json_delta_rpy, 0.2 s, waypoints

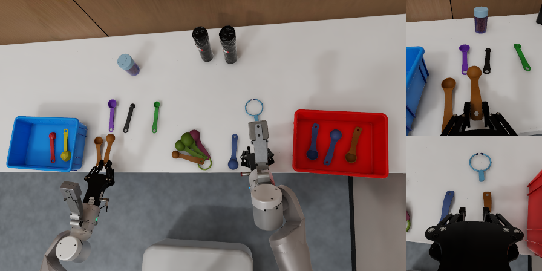R 549 -231 55, 57 7 -82, 11 -99 -1, 30. L 511 238 48, 92 -7 -37, -7 -100 -1, 17. Camera 447 -216 861, 18 17 -97, 1 -99 -17

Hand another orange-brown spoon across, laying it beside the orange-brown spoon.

{"right": {"position": {"x": -0.2, "y": -4.3, "z": -1.1}, "rotation": {"roll": -0.6, "pitch": 0.0, "yaw": -0.8}, "grip": 0.40}, "left": {"position": {"x": -1.1, "y": 12.3, "z": -5.5}, "rotation": {"roll": -0.8, "pitch": 0.6, "yaw": 3.9}, "grip": 0.00}}
